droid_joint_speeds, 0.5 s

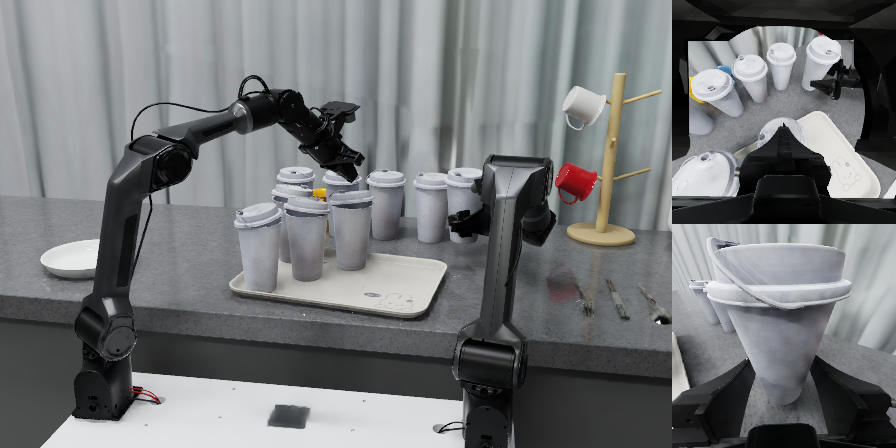R joints -12 112 -71 -71 -51 50, 526 -265 86, 81 55 -20, 57 -82 4, 67. L joints -38 106 -110 -4 48 2, 408 -30 201, 57 -46 -68, -62 -78 1, 0. Camera -910 -228 513, 94 16 -30, 17 -99 0

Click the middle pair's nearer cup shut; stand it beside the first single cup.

[0.00, 0.44, -0.65, -0.22, 0.11, 0.30, 0.37, 0.00, -0.01, 0.00, 0.00, 0.00, -0.01, 1.00]
